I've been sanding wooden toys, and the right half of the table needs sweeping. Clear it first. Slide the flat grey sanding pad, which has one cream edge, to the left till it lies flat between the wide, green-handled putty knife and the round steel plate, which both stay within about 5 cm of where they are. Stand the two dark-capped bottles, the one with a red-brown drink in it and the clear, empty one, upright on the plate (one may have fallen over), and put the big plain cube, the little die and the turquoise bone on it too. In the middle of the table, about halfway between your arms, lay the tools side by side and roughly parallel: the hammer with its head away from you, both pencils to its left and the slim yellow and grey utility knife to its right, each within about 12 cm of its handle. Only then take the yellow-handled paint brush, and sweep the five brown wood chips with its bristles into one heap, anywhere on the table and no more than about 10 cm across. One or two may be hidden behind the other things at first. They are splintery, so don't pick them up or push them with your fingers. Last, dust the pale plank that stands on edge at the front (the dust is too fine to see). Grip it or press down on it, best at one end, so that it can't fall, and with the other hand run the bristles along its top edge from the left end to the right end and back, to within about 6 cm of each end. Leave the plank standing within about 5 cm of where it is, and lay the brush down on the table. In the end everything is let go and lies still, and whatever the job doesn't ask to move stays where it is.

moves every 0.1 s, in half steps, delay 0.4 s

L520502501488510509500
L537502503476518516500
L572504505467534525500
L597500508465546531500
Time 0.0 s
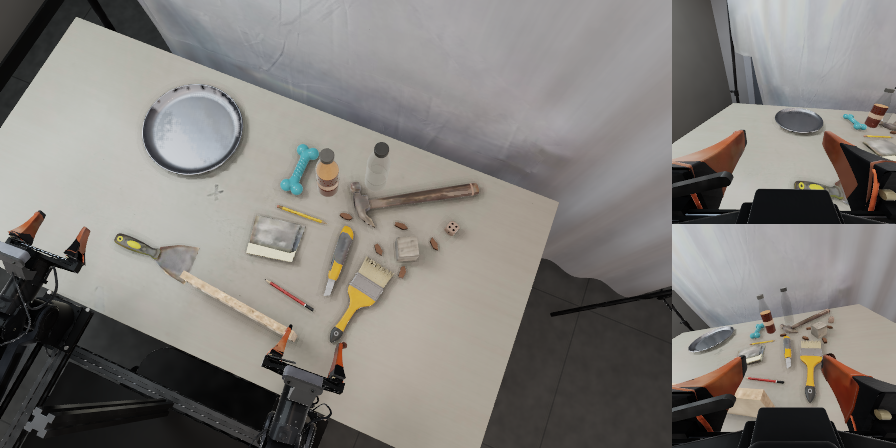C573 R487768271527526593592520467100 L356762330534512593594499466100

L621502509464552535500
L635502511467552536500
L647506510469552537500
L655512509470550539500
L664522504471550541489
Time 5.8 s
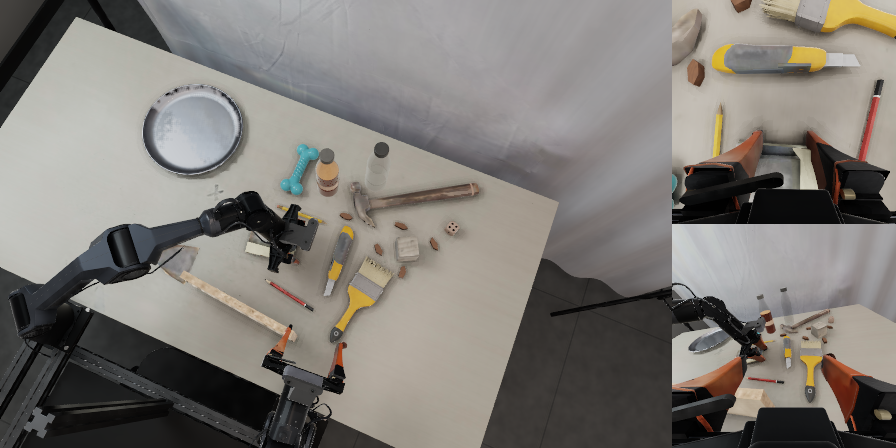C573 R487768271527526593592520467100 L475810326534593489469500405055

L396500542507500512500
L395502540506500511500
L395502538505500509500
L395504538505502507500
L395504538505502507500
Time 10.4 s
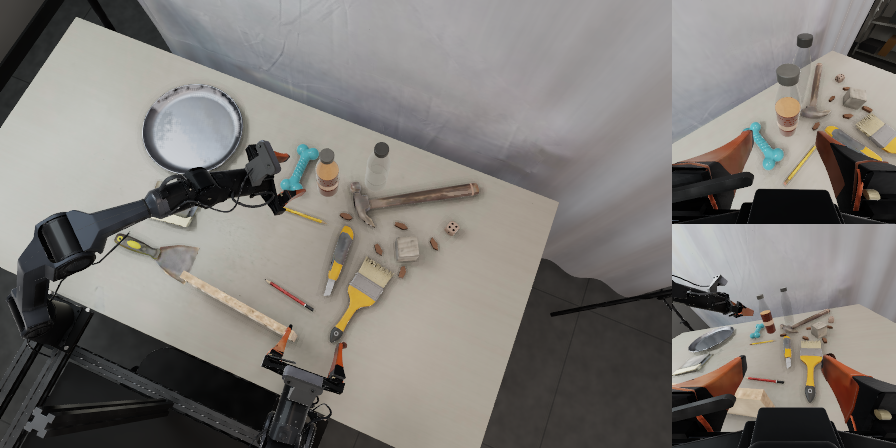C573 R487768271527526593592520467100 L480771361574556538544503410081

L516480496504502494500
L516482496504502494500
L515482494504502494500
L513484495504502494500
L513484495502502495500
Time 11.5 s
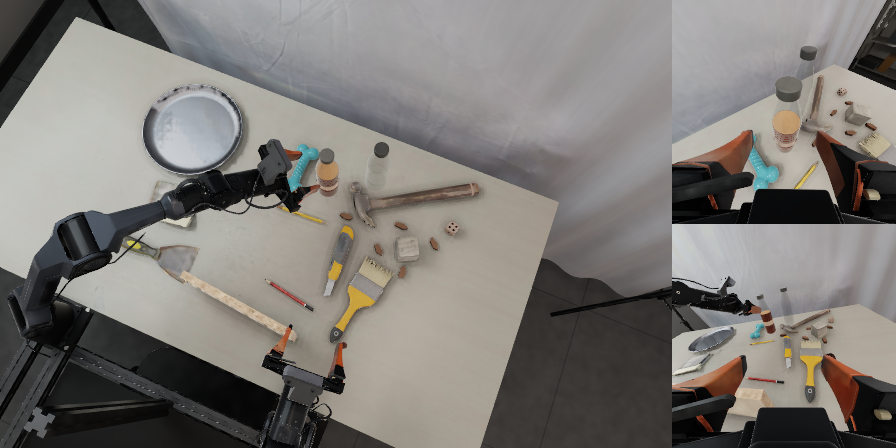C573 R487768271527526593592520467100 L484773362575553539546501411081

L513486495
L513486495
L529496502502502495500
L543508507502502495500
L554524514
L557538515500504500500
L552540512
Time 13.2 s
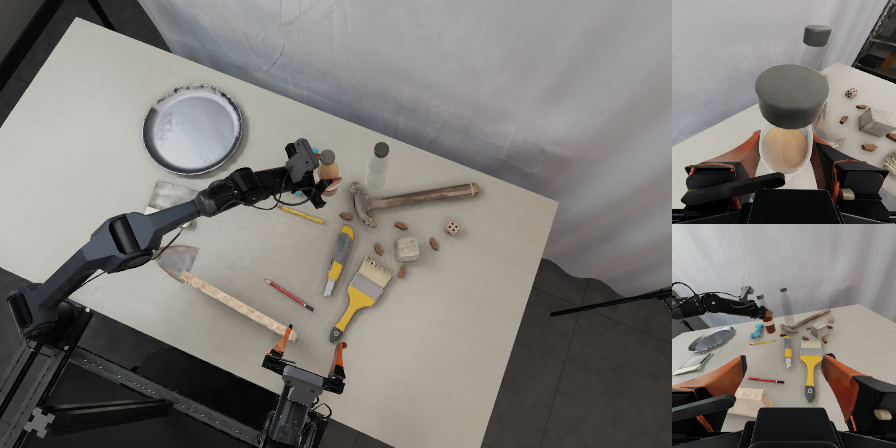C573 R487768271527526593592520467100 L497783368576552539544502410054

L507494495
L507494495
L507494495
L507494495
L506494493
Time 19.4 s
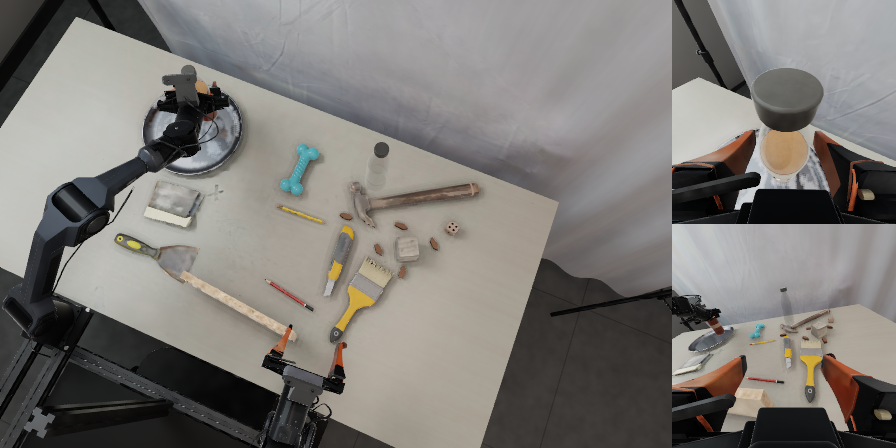C573 R487768271527526593592520467100 L414782423494551586600501507079

L502480478
L503460456
L504444421489500500500
L511432393478500500500
L545472389463510497500
L579518393454522496500
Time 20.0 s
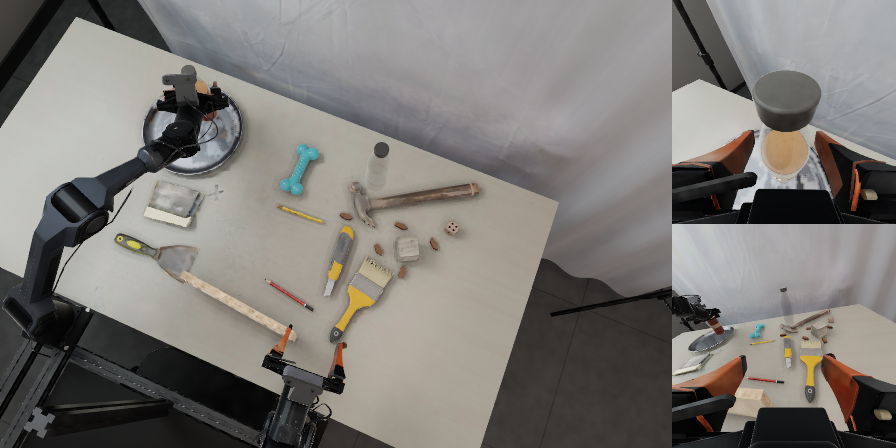C573 R487768271527526593592520467100 L414780421494551586600502506079

L620546405459530494489
L644550411471534492489
L660552413479536489486
L662554413481538488491
L658550414482538486488
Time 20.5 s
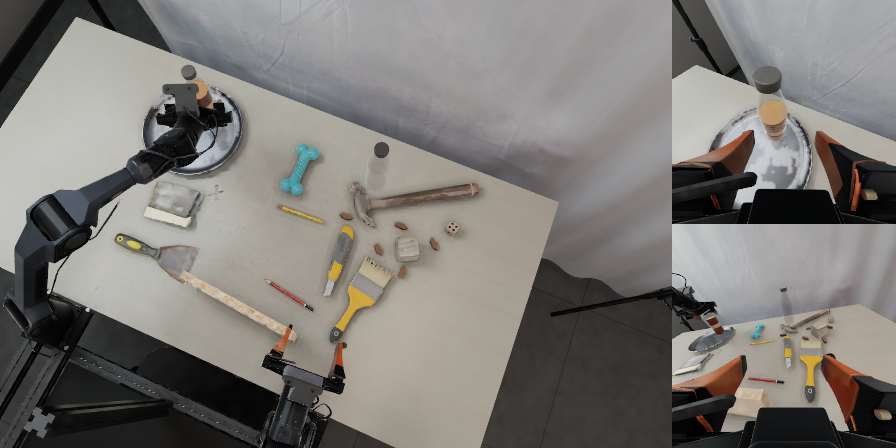C573 R487768271527526593592520467100 L424774402502568574600499498074

L655544417484538485492
L636540425487534483500
L618540434491530486500
L584544455494522489500
L559548475495514493500
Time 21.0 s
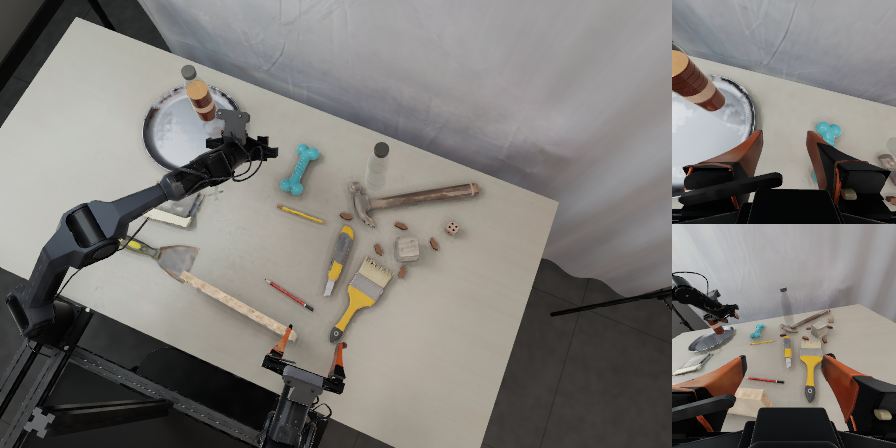C573 R487768271527526593592520467100 L456785385524576560596489475053

L534532489499508496500
L519514495
L514500492
L514492492
L514492492
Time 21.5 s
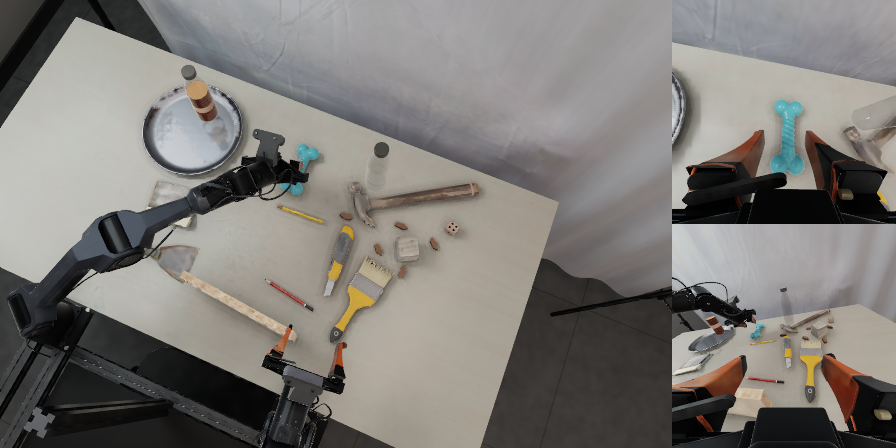C573 R487768271527526593592520467100 L471796378536577553591483463053

L512492493
L512494493
L512496491
L512496491
L512494493
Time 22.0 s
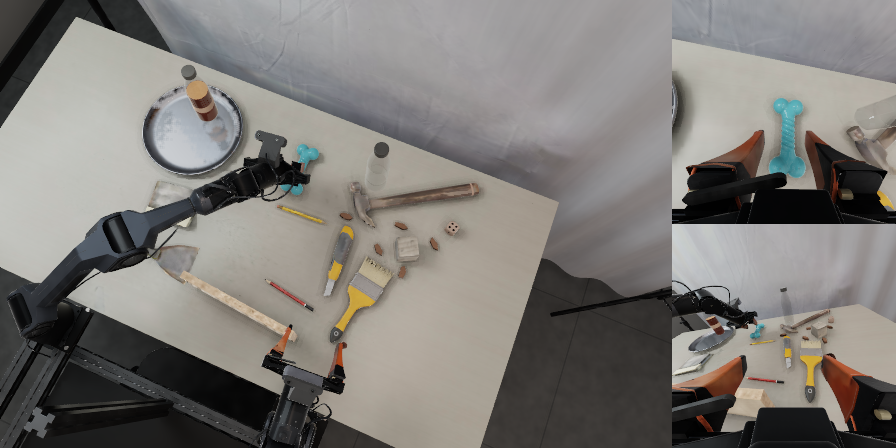C573 R487768271527526593592520467100 L471796378536577553591483463053

L512496491
L510496492
L510496492
L510496492
L510496492
L510496492
L510496492
L517514494
L525532497499502496500
L528546500
L526554501
L522546500
L517534500
L510518498499500498460
L505508496499500498460
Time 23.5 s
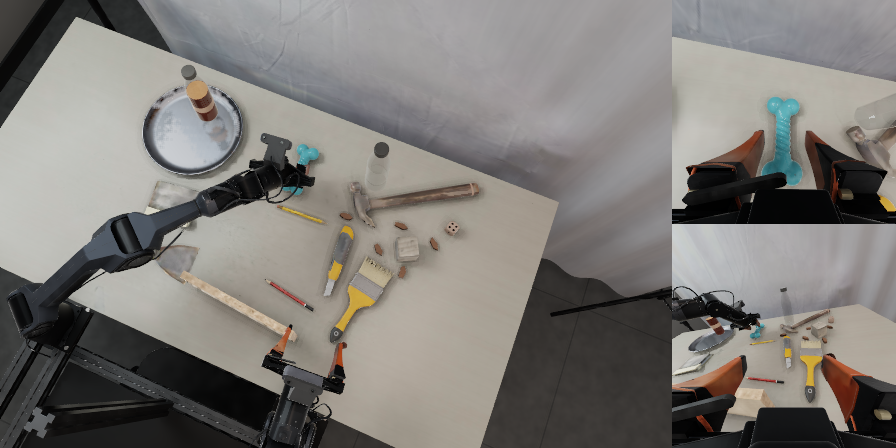C573 R487768271527526593592520467100 L475802378537576553591482462053

L503504497499500498463
L503504497499500498479
L501504497499500498480
L500504496497500499480
L500478496
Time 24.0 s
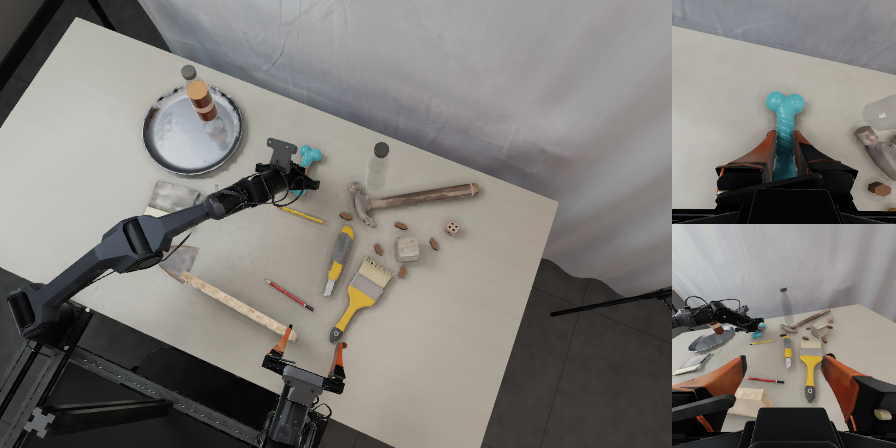C573 R487768271527526593592520467100 L477806378538576553590481461022

L499452496
L497430497
L497416497
L497436499
L497464499
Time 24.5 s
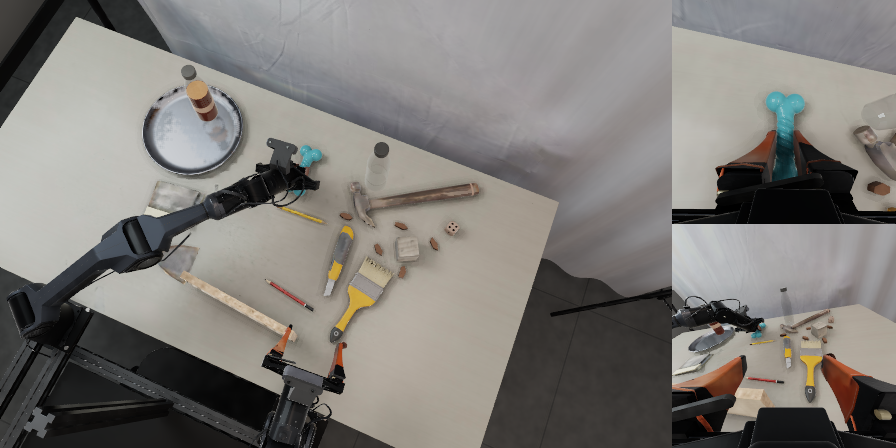C573 R487768271527526593592520467100 L477805378538576552590481462022

L497492499
L496506500
L496506500
hold
hold
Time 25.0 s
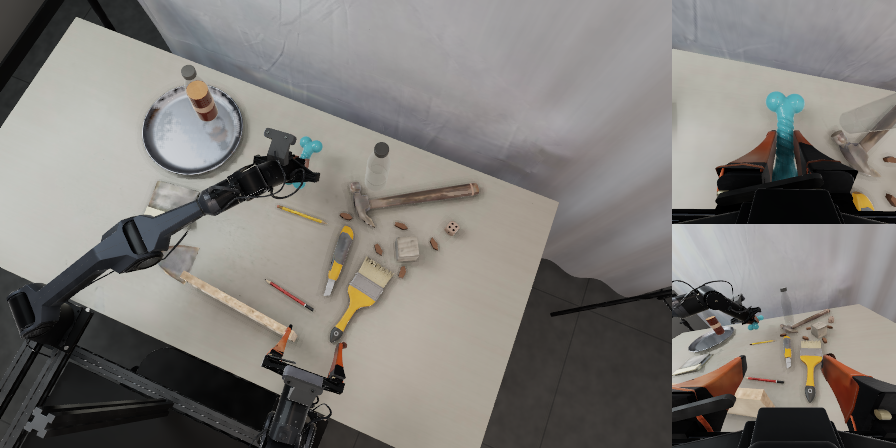C573 R487768271527526593592520467100 L478793378539575552590480461022

hold
hold
hold
L500494500
L501494502
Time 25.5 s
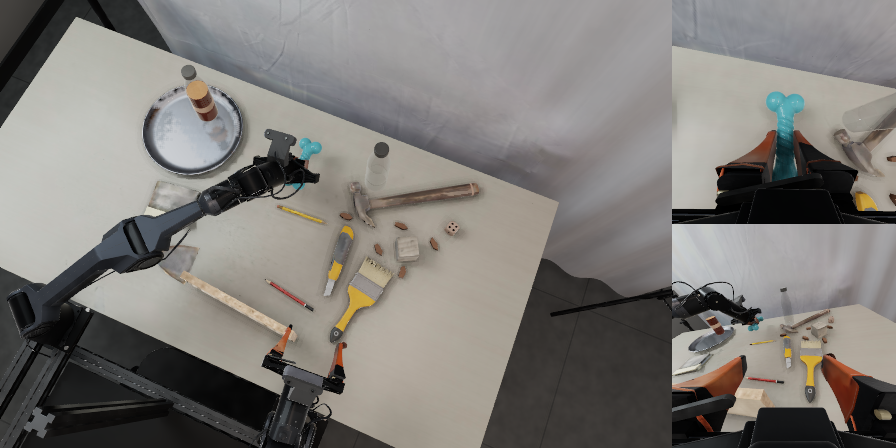C573 R487768271527526593592520467100 L477795377539576552590481462022

L501494502
L501494502
hold
hold
hold
hold
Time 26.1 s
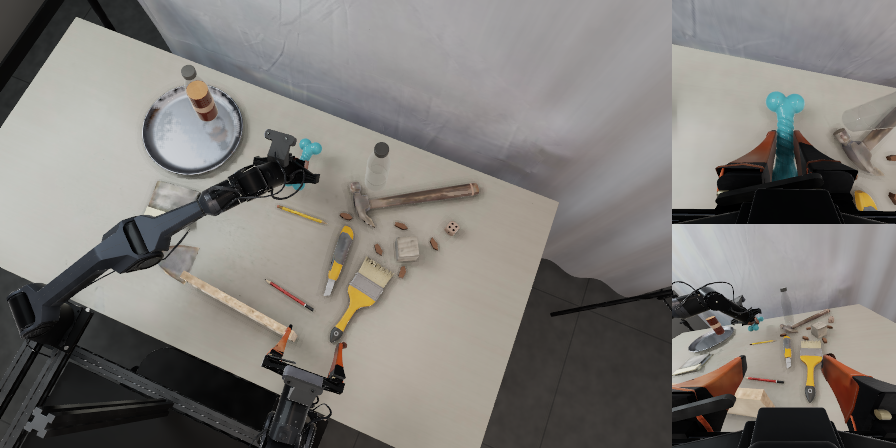C573 R487768271527526593592520467100 L478794377539576551590480461022

L499506498
L499506498
L500504500
L498504501
R505500509494502500500 L478494509496500501490
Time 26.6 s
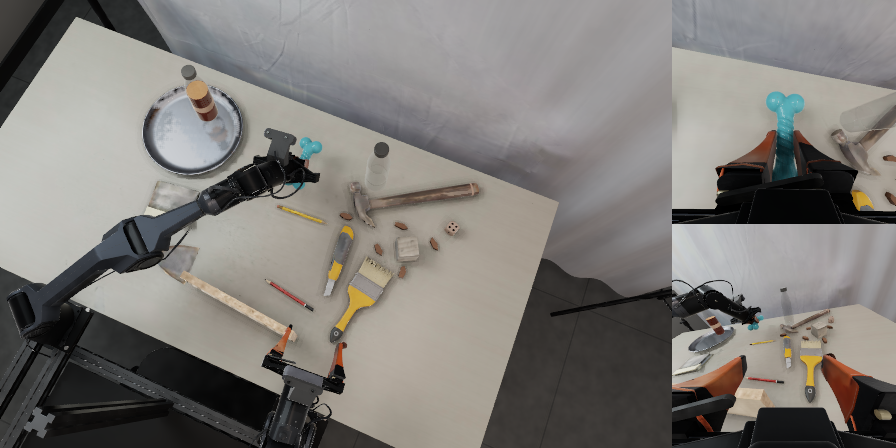C573 R487768271527526593592520467100 L478793377539576552590480461022

R511500517485504501500 L456482519491500504490
R522498536482504498500 L410480532479502506490
R530490551485506495500 L371480545471502507490
R534490566489504494500 L340486542465500505490
R535492574489500494500 L329494533465498503490
R548492582492500490495 L326502521471498498490
R561492588493500488495 L329504516477498496490
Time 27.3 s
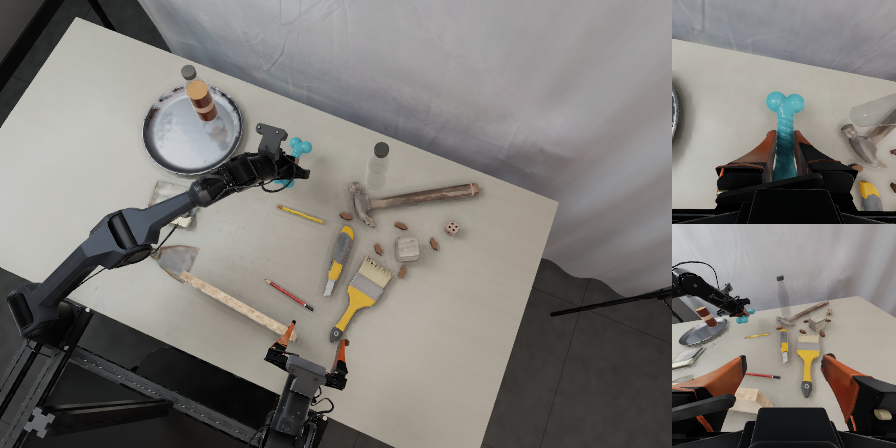C573 R489771275528538588592517463100 L466793380535584542591480463022

R572500594494496489491 L333512521485498493490
R576510597495488491494 L331518528490496491490
R582522597493478494491 L332526536496494489490
R587530593494470496494 L332530543499492487490
R594530590495460498491 L337528556510488488490
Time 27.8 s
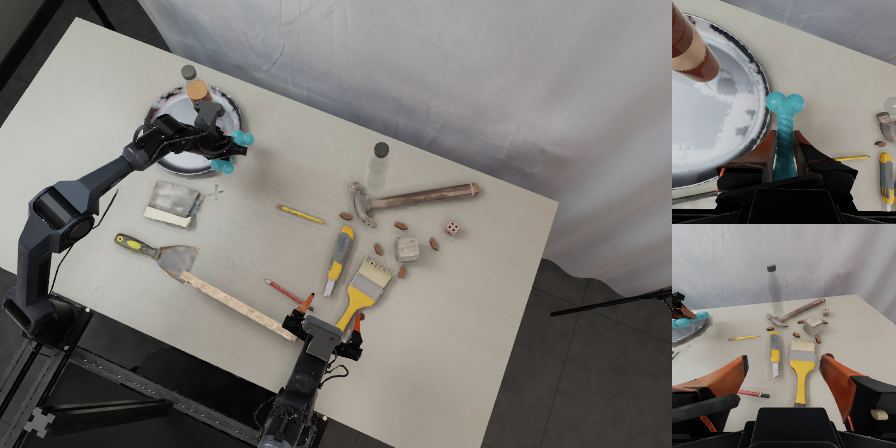C573 R500773290533546582591508459093 L429793385534591523592473470022

R599522586497452497494 L342524569519486488490
R603522580497450497494 L406496589540490498490
R603528574495450498500 L469468604554496507490
R590540558494458500500 L528480590553502510490
R578550543492464501500 L558506568544506509490
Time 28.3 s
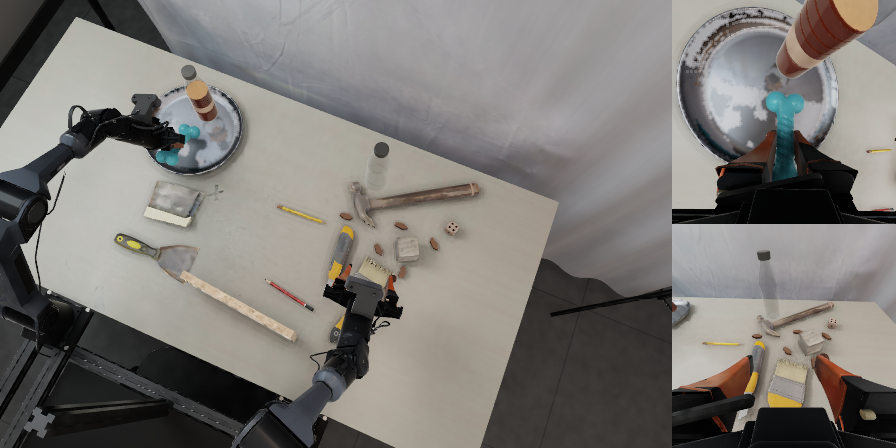C573 R520780309518551584597503477080 L394798395540588525591465476022

R547554527492476501500 L545542539528506506490
R525554520496486500500 L526562518514502503490
R509532512 L505556509505498502490
R505512507 L496550501
R505496507 L498534494
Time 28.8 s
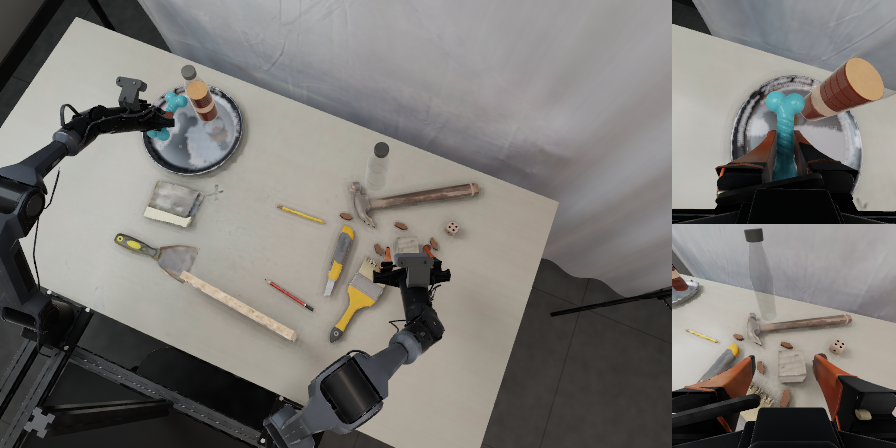C573 R539790321494555583600502506077 L395797412538577551591478465022

R505492507 L500520494
R502492506 L500514494
R502494506 L500512494
R502494506 L500512494
R502494506 L499512492
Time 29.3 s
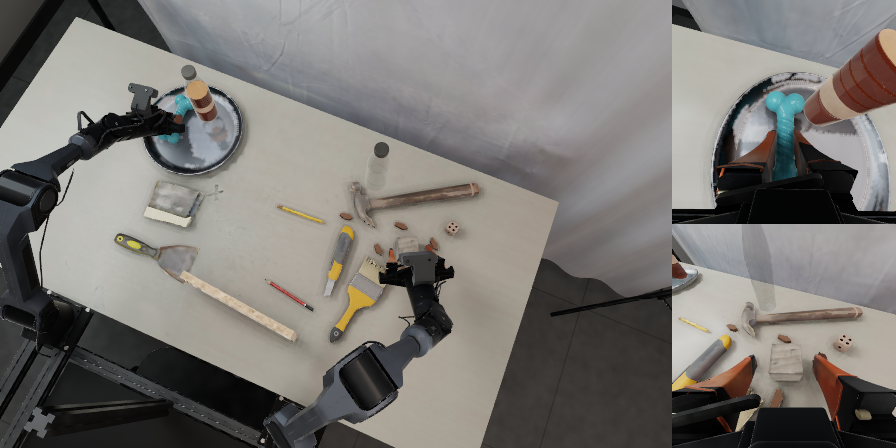C573 R539795322492557582600503508077 L396804413538575554591479465022

R502494506 L499512492
R502494506 L500510494
R501494504 L500510494
R501496504 L500508494
R501496504 L500508496
R501496504 L500508494
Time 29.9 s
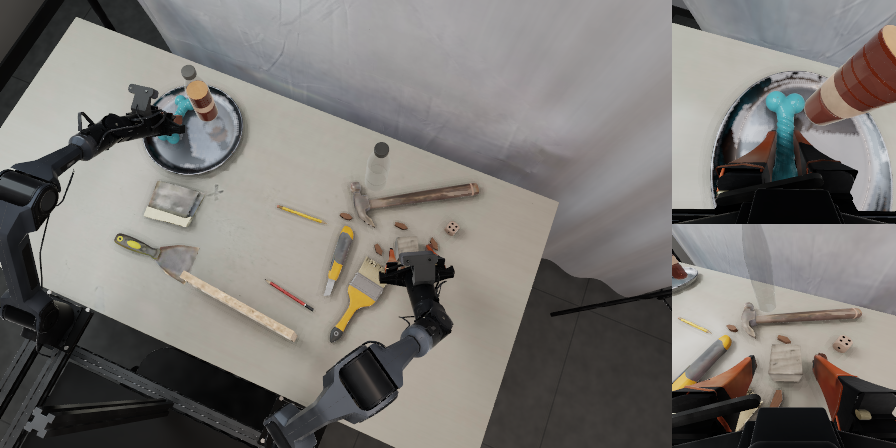C573 R539795322492556582600503508077 L395805413537575554592479465022

R503496503 L500508494
R501496504 L500508494
R501496504 L500508494
R503496503 L500508494
R503496503 L500508496
R501498504 L500508494
R501498502 L500508496
L500508496
L500506496
L499506496
L499506496498498501522
L499506496498498501522
L499506496498500501517
L499506496
L499506496
L500506496
L500506496
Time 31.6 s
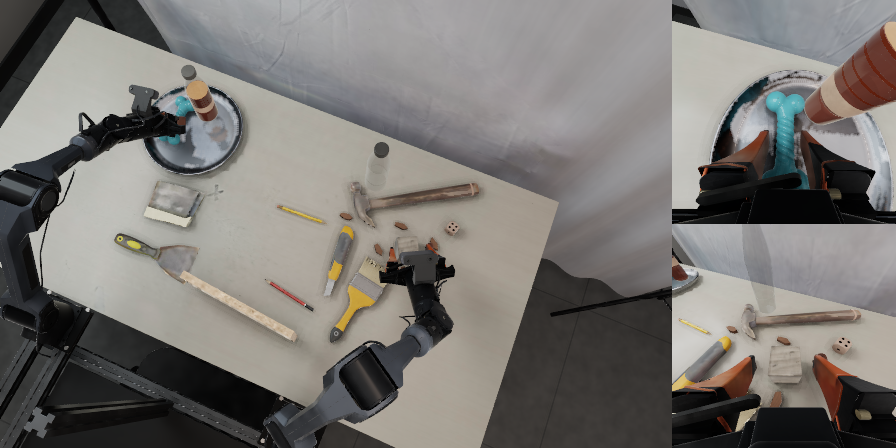C573 R540794322492556583600502508077 L396805413537576554592479466042

L492480490
L484454485
L466428451498502505500
L451412422497502508500
L438426387494502513500
L431446364493502515500
L430462349494502517500
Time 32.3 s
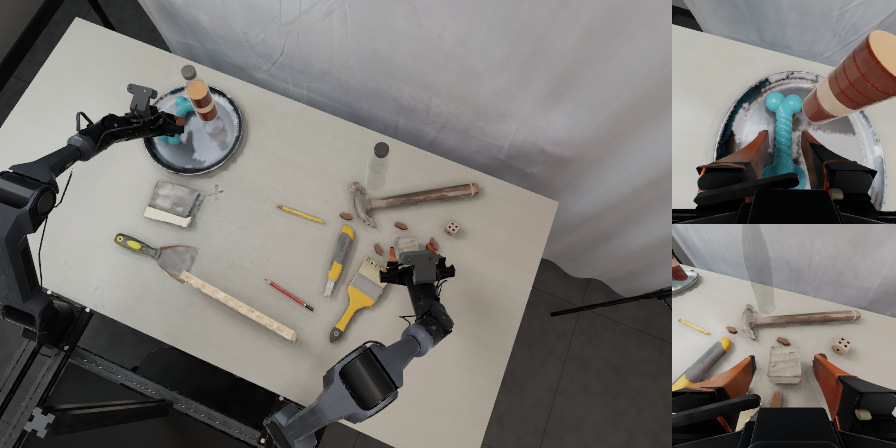C573 R540794323492556583600502508077 L395799410537576554591480465042

L430466345493504515500
L431460347497504514506
L433456348499504513506
L436460353501502513505
L436464355502502512500
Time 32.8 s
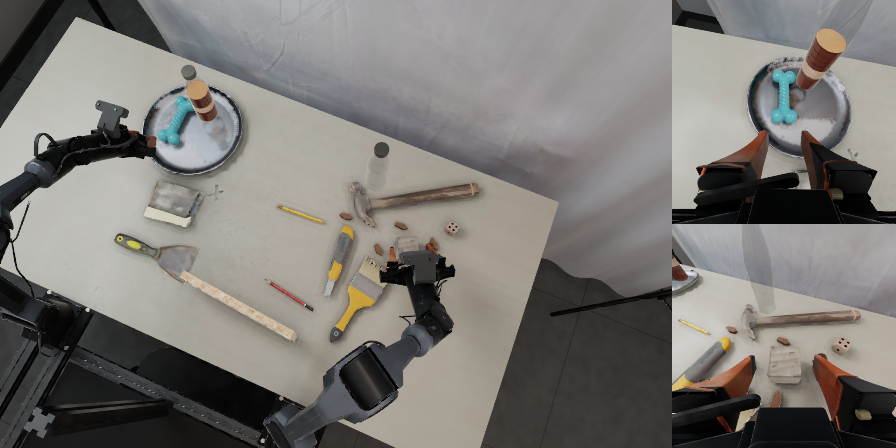C573 R540794323492556583600502508077 L382785384531580551592489463042

L445474371502502512500
L450482386504502509500
L460490412503500507500
L469494430502500506500
L480500458
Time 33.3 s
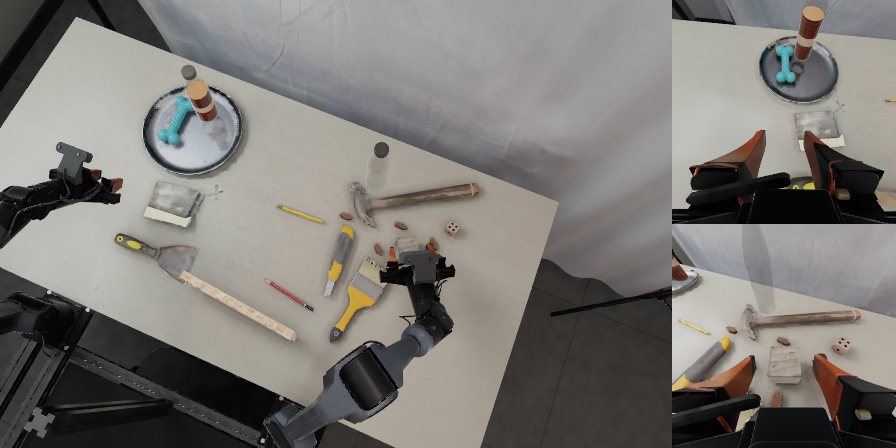C573 R540794323492556583600502508077 L369774355526580553591497460049

L487504477
L494508489
L495508493
L496508495
L496506495
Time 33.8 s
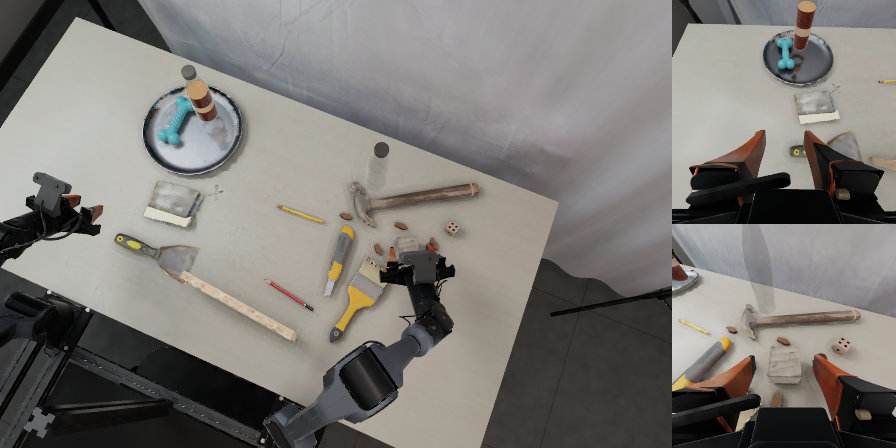C573 R540794323492556583600502508077 L364771342525579556591500459049

L496506495
L496506495
L494506496
L494506496
L496506495
L496506495
L497506497
L497506497
L497504497
L497504497
L497506497
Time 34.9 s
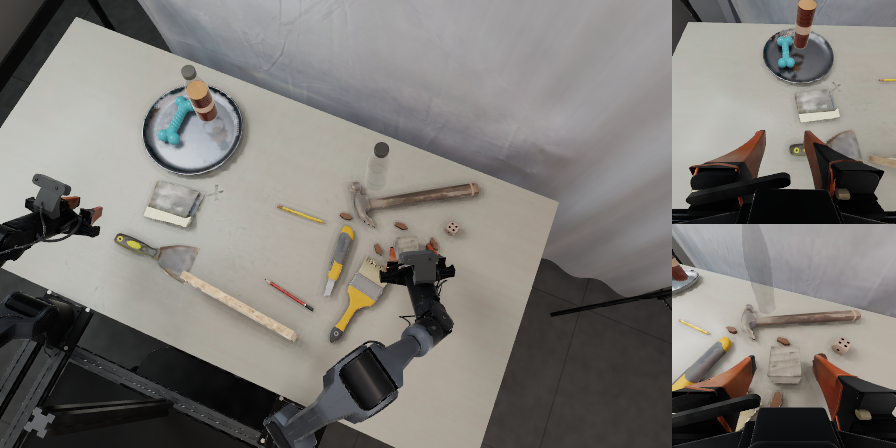C573 R540794323492556583600502508077 L364771342524580555591501459049

L497506497
L497504497
L497504497
L497504497
R499522509 L497504497
R498542516500502500500 L497504497
R500556522 L497504497
R498560522499504498500 L497504499
R501550519
R503540514
R505524507499504496460
R505514502499502496460
R504506500499502496460
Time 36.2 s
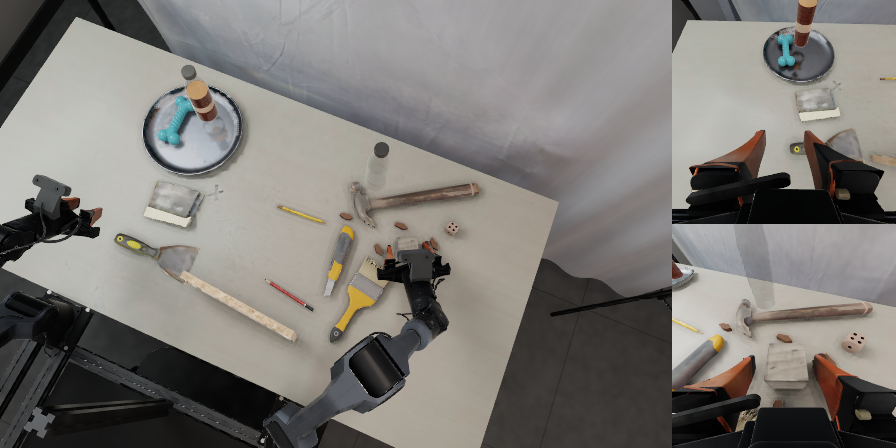C573 R539803326492555583600504507077 L364772342524580555591501459049

R503506497497500497460
R501506497497500497460
R501506497497500497460
R501482497
R500456496
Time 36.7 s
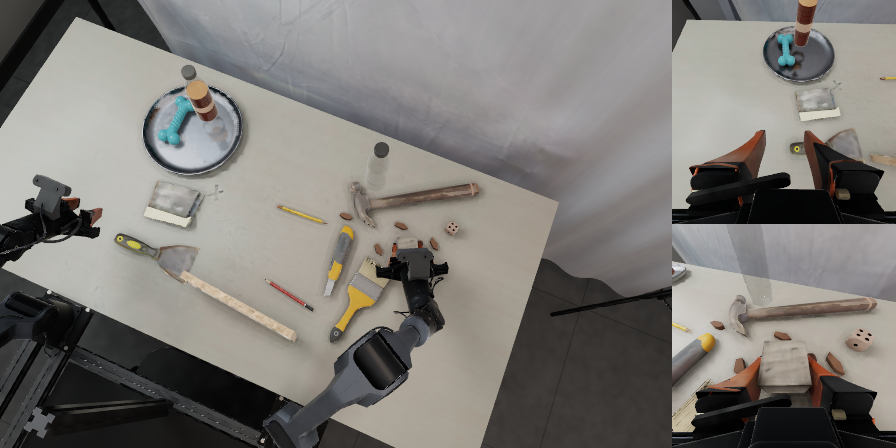C573 R539806328493554584600504506048 L364772342524580555591501459049

R500436496
R501420497
R501442497
R501468497
R503488497
R504494499
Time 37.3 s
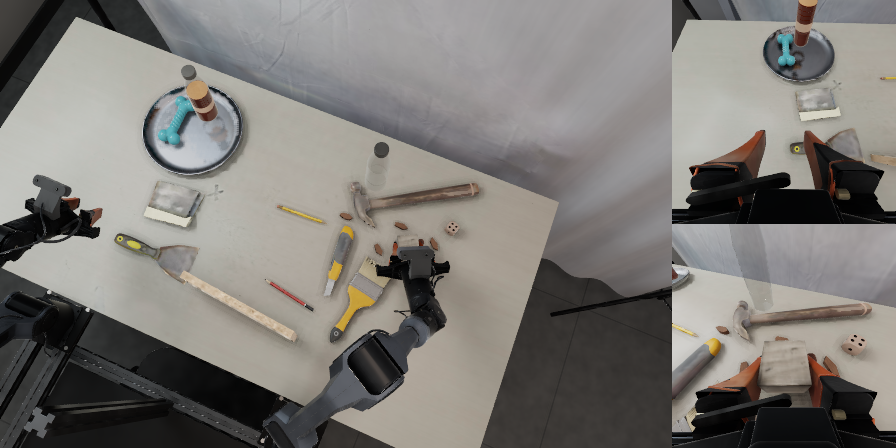C573 R539798327493554584600504506048 L364772342524580555591501459049

R504494499
R504494499
R504494499
R504494499
R504494499
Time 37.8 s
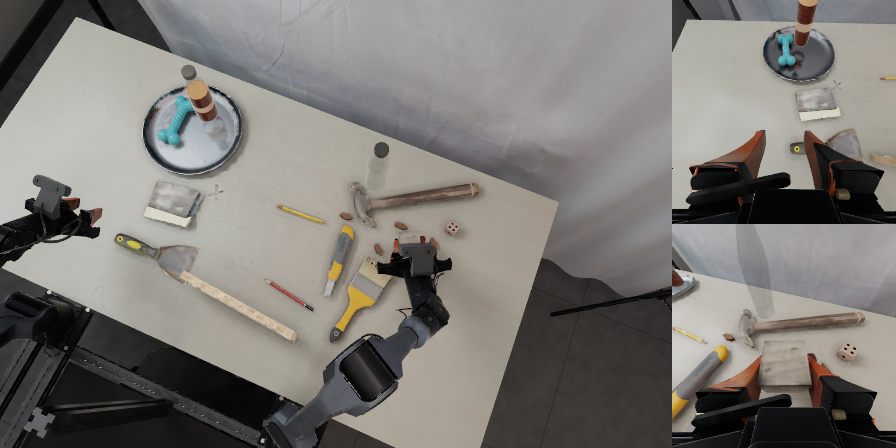C573 R539795327493555584600504506048 L364772342524580555591501459049

R504494499
R502494499
R500496500
hold
hold
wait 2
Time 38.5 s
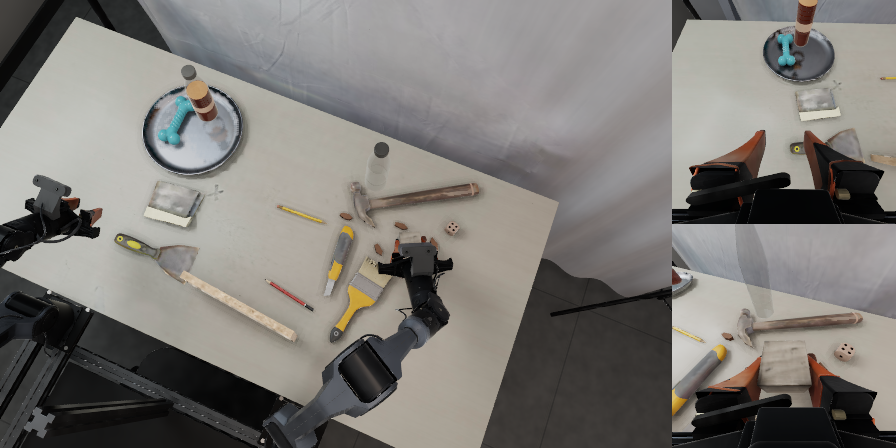C573 R539794327494555583600502506048 L364772342524580555591501459049

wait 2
R484488515
R466476530
R427478556501496502490
R396486576501494502490
R371498583499496503490
R359506584497498503490
R355510581497500503490
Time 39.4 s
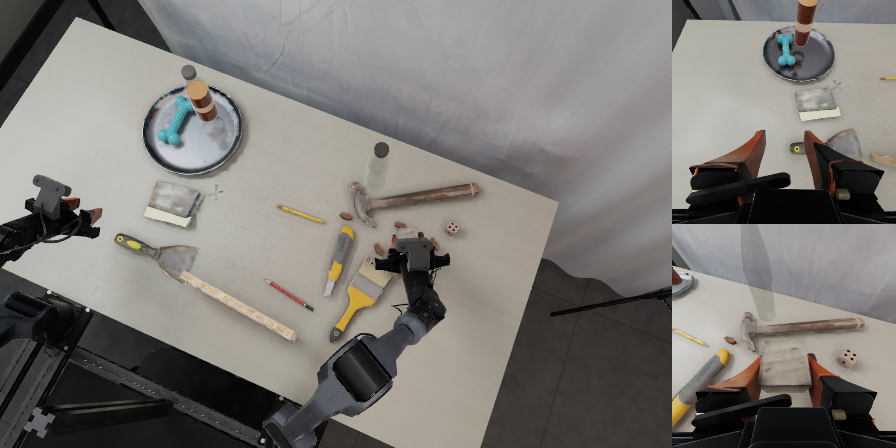C573 R535791332494556583600501507048 L364772342524580555591501459049

R356510578496500501490
R359508579496502500490
R360504583497502497490
R362500587
R361504585499504496490
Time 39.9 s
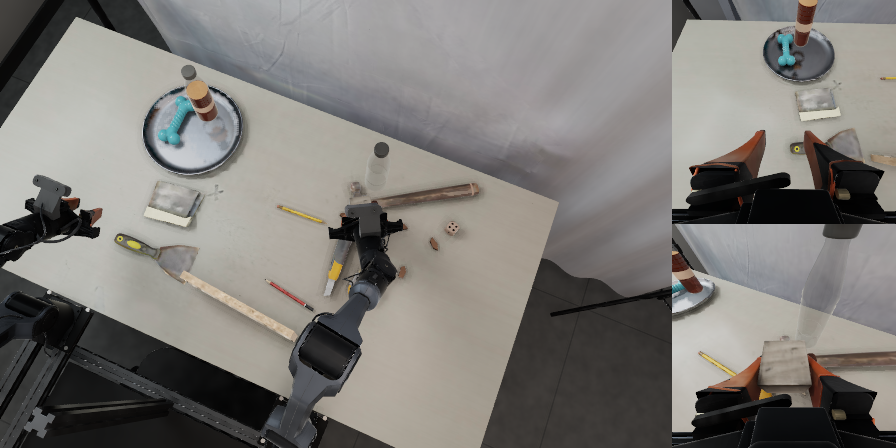C573 R505791350489557582599501512048 L364772342524580555591501459049

R361508579
R359512573
R355512568496502500490
R353512564
R353508563496500500490
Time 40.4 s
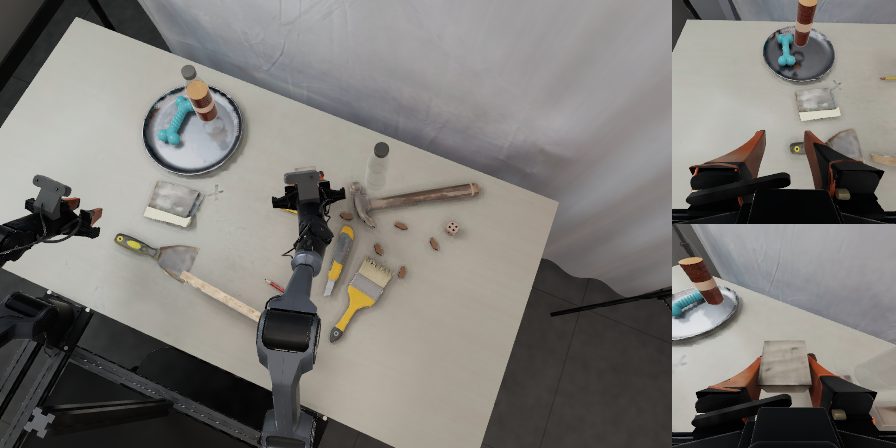C573 R474789368491557582599497512048 L364772342524580555591501459049

R353504564497498499490
R353502558499496503490
R355500551500492504490
R362508536500488506490
R370516524500486506490
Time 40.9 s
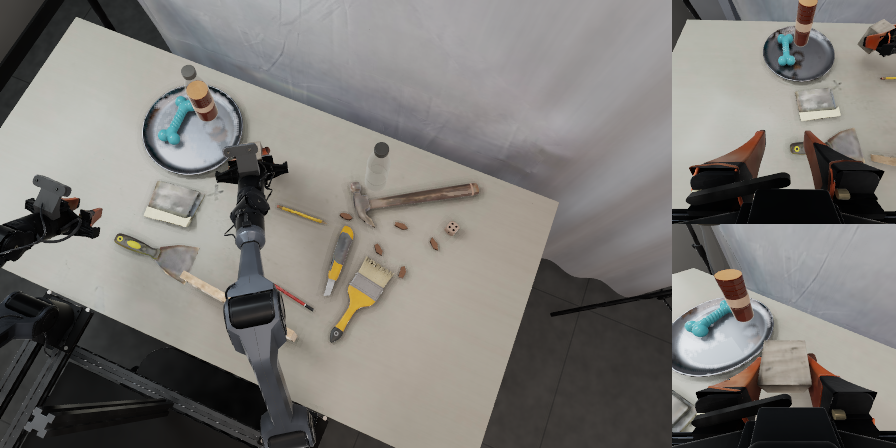C573 R441789383491557582599496513048 L364772342524580555591501459049

R396542514500488506490
R419564507500490504490
R456578502499494503490
R479582502
R495564504
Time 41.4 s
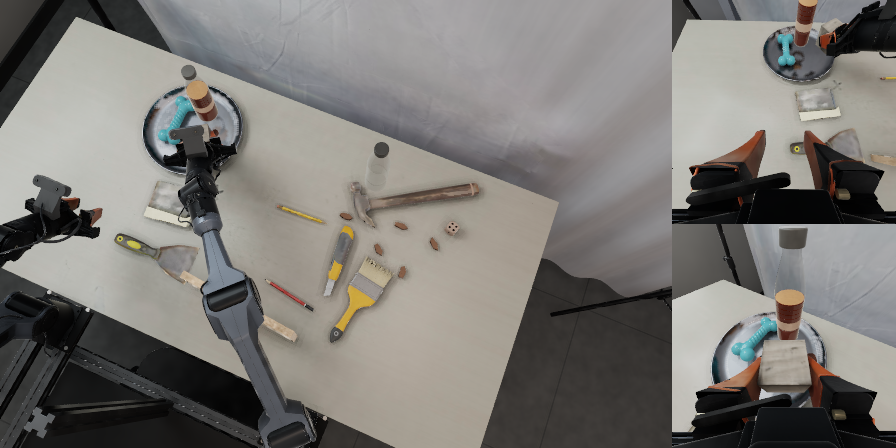C573 R412789391482554582598501521048 L364772342524580555591501459049

R498548507
R498526505
R497514503
R497508503
R496508501
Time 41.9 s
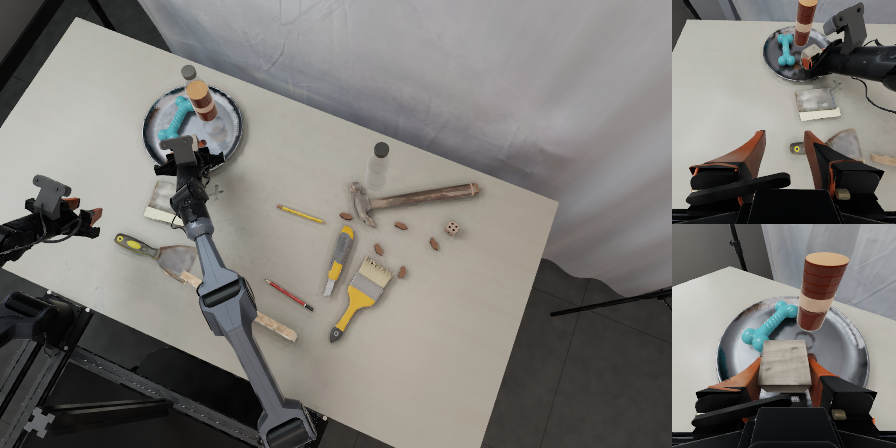C573 R406803391480556580598502522048 L364772342524580555591501459049

R498510501
R496508501
R496508501
R496510501
R498510501
R498510501
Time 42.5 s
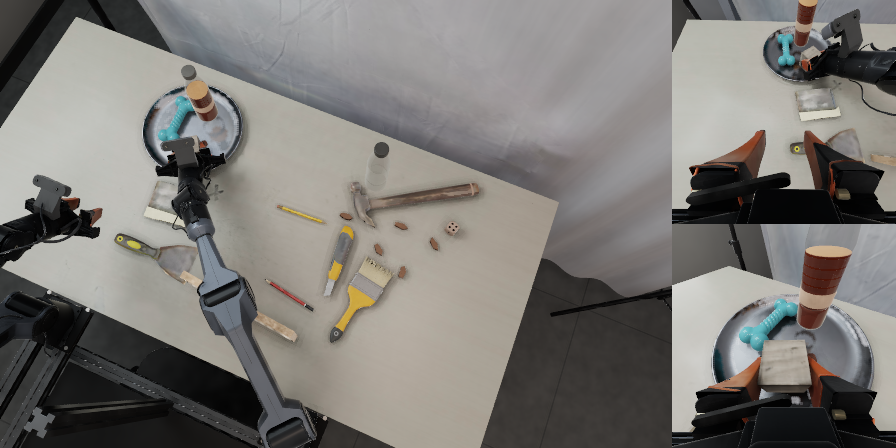C573 R406803391480555581598503522048 L364772342524580555591501459049

R498508501
R498510501
R498510501
R498508501502496499517
R498508501502496499517
R498508501502496499514
R498510501
R500510500
R500510500
R500510500
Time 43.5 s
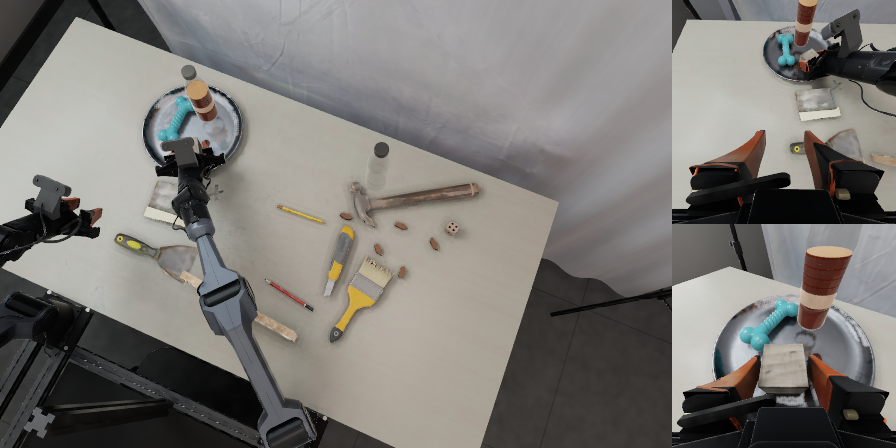C573 R406803391480555581597503522064 L364772342524580555591501459049

R503482492
R508454482
R520424462501496513500
R533400451502496527500
R579410449504506533500
R623428453506518534500
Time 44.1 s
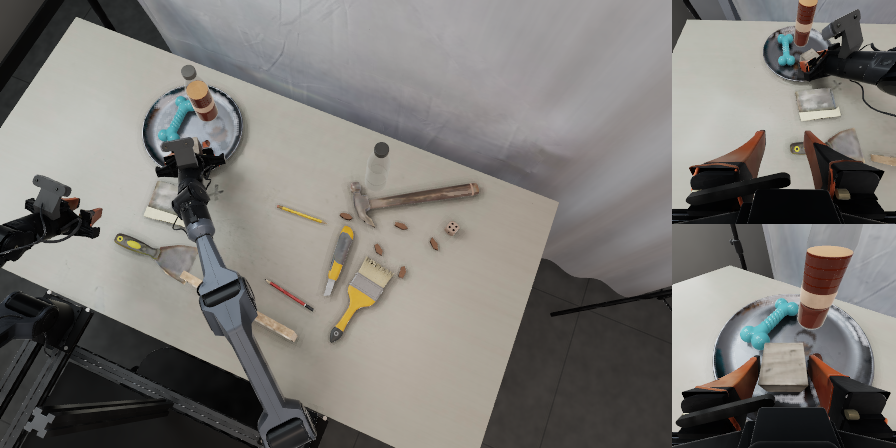C573 R406802389480556580597502523064 L364772342524580555591501459049

R663462461502530521500
R683486469498534511500
R690504470492534501500
R689512469490532495500
R685518464488530490500
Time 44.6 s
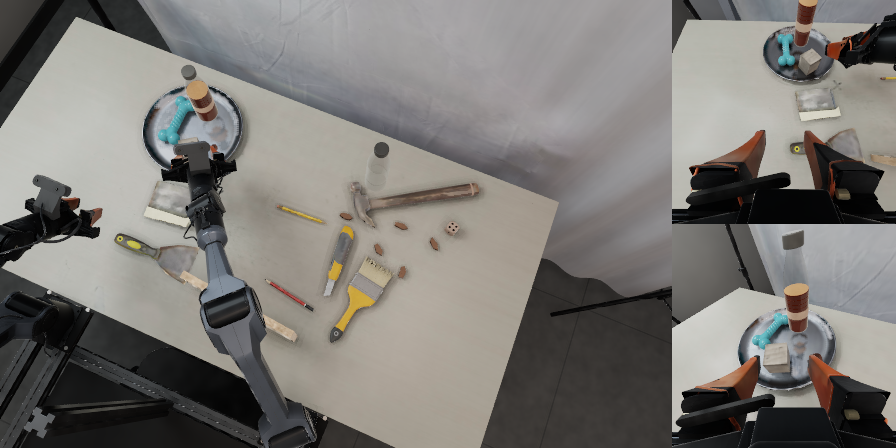C573 R422784378475552582597519518064 L364772342524580555591501459049

R684520460485528489500
R684524454485528489495
R683528447485528489495
R684526443487528488494
R681526442489526487500
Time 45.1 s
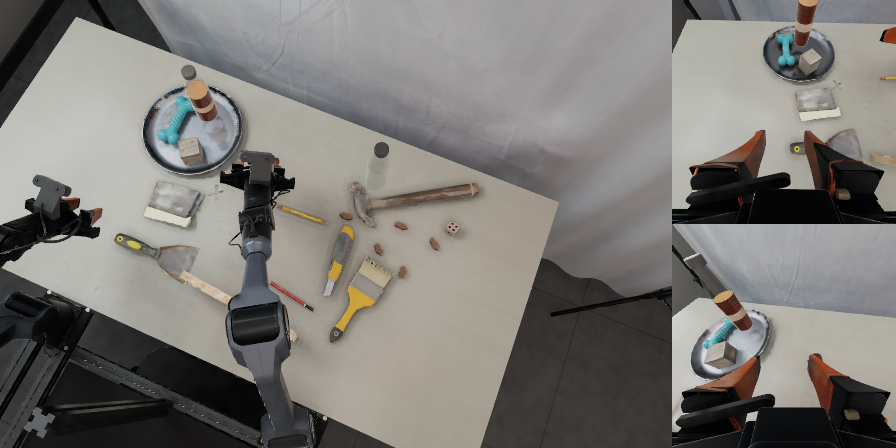C573 R459784372494558581598518494064 L364772342524580555591501459049

R682522439491528486500
R680520440492528486500
R683514441496530484495
R682512444498530484495
R682508444502532482500
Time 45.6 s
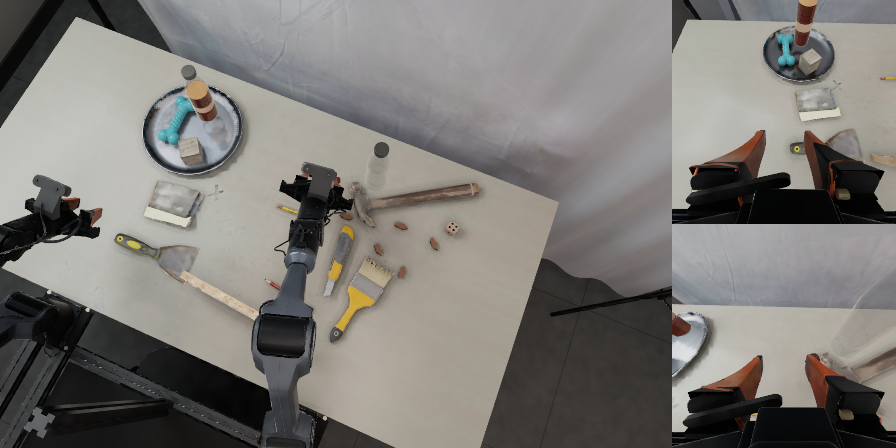C573 R496787362515564576596511473057 L364772342524580555591501459049

R679512442502536482500
R678520439500536483500
R674526434496536484500
R656526438497532486500
R637526444496528484500
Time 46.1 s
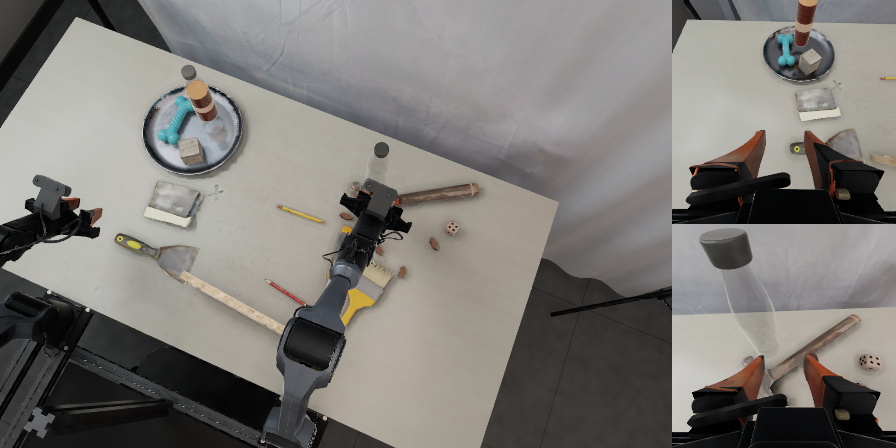C573 R532787351535562571589502454052 L364772342524580555591501459049

R601536462498520488500
R572546477497514493500
R543538488499508496500
R525524493
R515512494
